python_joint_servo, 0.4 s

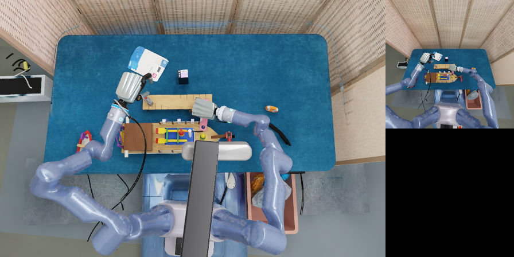R joints 66 -99 -1 -33 -127 57 20, 474 -15 89, 0 3 -100, 4 100 3, 23, tips -32 86 129, -31 131 131, -28 83 92, -42 84 79, -72 98 93. L joints -49 -59 -20 -104 58 55 8, 501 197 331, 19 -65 -74, 87 -23 43, 30, tips 17 80 124, 14 133 126, 15 85 84, 29 85 71, 58 99 87. Camera 167 9 1422, 17 1 -99, 6 -100 0
right.servo_j([1.148, -1.723, -0.014, -0.569, -2.211, 0.993, 0.355])
right.gripper.move(0.023)
right.move_thumb(-0.032, 0.086, 0.129)
right.move_index(-0.031, 0.131, 0.131)
right.move_middle(-0.028, 0.083, 0.092)
right.move_ring(-0.042, 0.084, 0.079)
right.move_little(-0.072, 0.098, 0.093)
left.servo_j([-0.849, -1.030, -0.345, -1.819, 1.004, 0.968, 0.132])
left.gripper.move(0.030)
left.move_thumb(0.017, 0.080, 0.124)
left.move_index(0.014, 0.133, 0.126)
left.move_middle(0.015, 0.085, 0.084)
left.move_ring(0.029, 0.085, 0.071)
left.move_little(0.058, 0.099, 0.087)

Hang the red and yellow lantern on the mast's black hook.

right.servo_j([1.160, -1.679, -0.010, -0.633, -2.206, 0.975, 0.348])
right.gripper.move(0.029)
right.move_little(-0.072, 0.097, 0.093)
left.gripper.move(0.034)
